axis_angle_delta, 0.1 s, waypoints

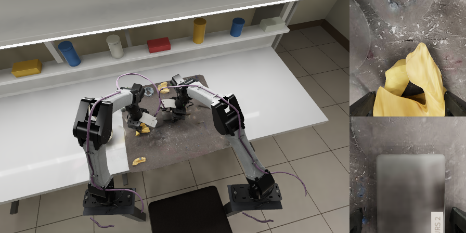R 412 30 17, -8 40 -91, 99 11 -4, 76. L 340 191 36, -6 -10 -99, -95 32 2, 57. Camera -146 23 908, 52 0 -85, -3 -100 -1

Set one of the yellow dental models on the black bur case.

right position: 0.5 0.0 0.5; rotation: 0.22 -0.85 -0.49 1.5; gripper: 7.7
left position: 0.0 0.0 0.1; rotation: 0.06 0.15 0.99 0.2; gripper: 4.3
